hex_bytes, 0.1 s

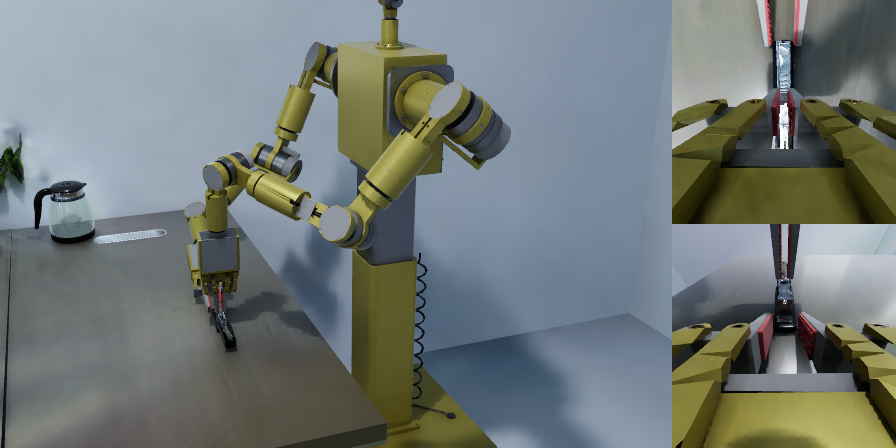R -302 855 1755, 27 40 -87, -96 0 -29, 28. L -277 819 1676, -5 98 19, 96 -1 28, 8. Base. Camera 872, 0 34 94, 100 0 0

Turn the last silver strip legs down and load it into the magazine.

800800800800800800CCE7FA7F67FE800800800E31800800800
